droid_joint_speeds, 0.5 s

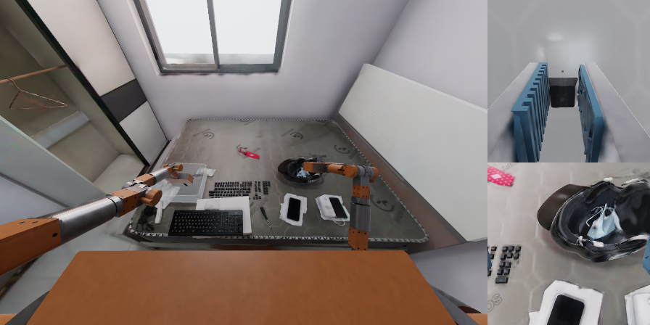R joints 119 -77 -83 -99 15 84 -4, 587 -395 377, 72 0 -69, -1 -100 -2, 88. L joints -137 -88 108 -10 -18 40 3, 666 443 83, 28 -2 -96, -6 -100 0, 15. Torso joints 110. Base. Camera 59 -2 964, 69 0 -73, 0 -100 0

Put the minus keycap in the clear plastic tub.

[0.12, 0.01, 0.01, -0.09, 0.00, 0.21, 0.01, 0.00, -0.05, 0.01, 0.06, -0.01, -0.05, 0.07, -0.02, 1.00, -0.062, 0.000, 0.000, 0.000]
